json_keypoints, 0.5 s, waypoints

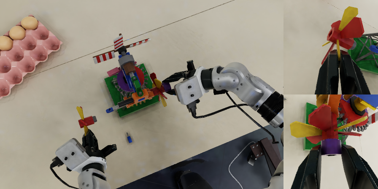R 337 -87 110, 31 73 -61, 87 5 49, 24. L 288 139 108, 86 -7 -50, 17 -89 43, 2. Camera 141 53 829, 26 -9 -96, -33 -94 0
{"right": {"points": [299.8, -175.3, 182.9, 317.5, -88.2, 99.4, 355.5, -86.2, 121.1]}, "left": {"points": [184.5, 148.0, 167.8, 290.0, 129.5, 112.5, 286.1, 149.2, 103.0]}}

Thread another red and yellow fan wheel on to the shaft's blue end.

{"right": {"points": [299.8, -175.3, 182.9, 327.8, -87.6, 105.3, 345.2, -86.6, 115.2]}, "left": {"points": [188.5, 128.6, 172.3, 295.8, 109.8, 121.0, 292.2, 126.8, 111.1]}}
